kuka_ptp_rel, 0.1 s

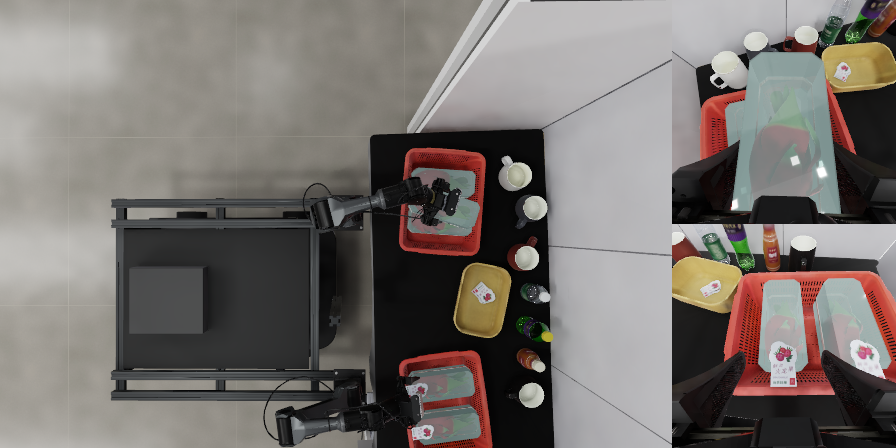R joints 5 40 -32 1 44 0, 209 -279 157, 68 9 -72, 12 -99 -1, 98. L joints 13 66 -65 -18 65 36, 284 314 214, 51 -17 -84, -31 -95 0, 85. Camera -14 244 2011, -2 1 -100, 100 -1 -2

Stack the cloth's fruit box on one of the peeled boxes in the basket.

R: GRIP(99.7)
L: PTP_REL {A1 2.39, A2 1.07, A3 -0.89, A4 -0.11, A5 0.04, A6 0.22}
L: GRIP(74.9)
